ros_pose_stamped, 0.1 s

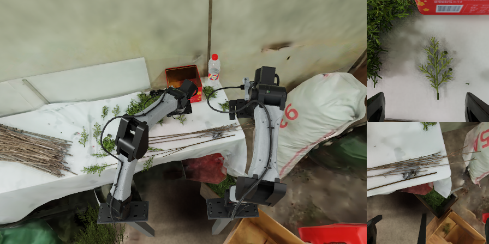R 272 -273 309, 46 1 -89, -1 -100 -2, 97. L 446 -14 115, 46 8 -88, 16 -99 -1, 75. Camera -192 -45 938, 57 1 -82, -3 -100 -3
right_pose: {position: {x: 0.2724, y: -0.2729, z: 0.3094}, orientation: {x: -0.972, y: 0.005, z: -0.236, w: 0.007}}
right_gripper: {position: 0.0975}
left_pose: {position: {x: 0.4459, y: -0.0139, z: 0.1154}, orientation: {x: -0.967, y: -0.075, z: -0.242, w: 0.024}}
left_gripper: {position: 0.0747}

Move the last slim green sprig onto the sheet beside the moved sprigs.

right_pose: {position: {x: 0.2724, y: -0.2728, z: 0.3094}, orientation: {x: -0.972, y: 0.005, z: -0.236, w: 0.007}}
right_gripper: {position: 0.0982}
left_pose: {position: {x: 0.4449, y: -0.0273, z: 0.1025}, orientation: {x: -0.964, y: -0.100, z: -0.245, w: 0.029}}
left_gripper: {position: 0.0752}
